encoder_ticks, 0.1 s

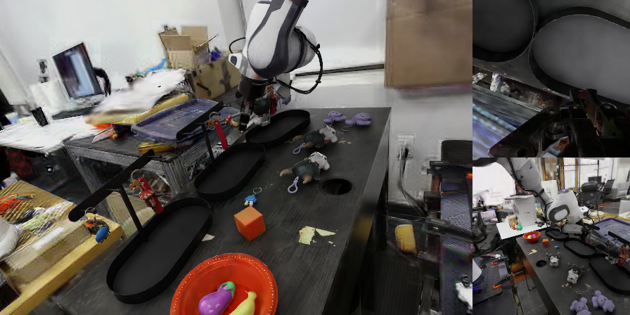R joints -28 35 16 -114 -3 172 -36, 699 -130 127, 43 3 -90, -34 93 -13, 12. Camera 243 539 449, 54 -70 -46, -84 -50 -22
1733,2441,2233,752,2011,4008,1635,12

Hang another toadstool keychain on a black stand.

1691,2464,2275,751,2019,4046,1605,0
